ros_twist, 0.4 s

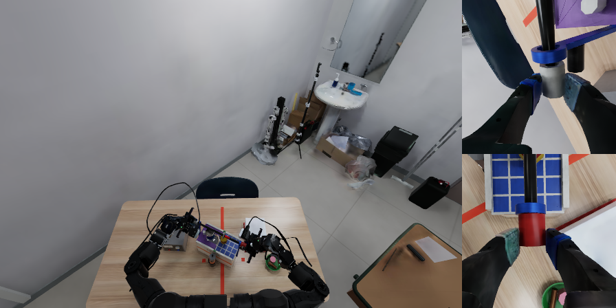R 293 -117 200, 28 50 -82, 89 -46 2, 22. L 423 142 197, 44 -46 -77, -61 48 -63, 20. Camera -86 -20 1222, 70 -3 -71, -3 -100 2

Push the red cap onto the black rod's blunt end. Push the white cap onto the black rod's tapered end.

right_twist: {linear: {x: 0.002, y: 0.001, z: 0.000}, angular: {x: 0.00, y: 0.00, z: 0.00}}
right_gripper: {position: 0.034}
left_twist: {linear: {x: -0.002, y: -0.003, z: -0.001}, angular: {x: -0.01, y: 0.00, z: 0.00}}
left_gripper: {position: 0.035}
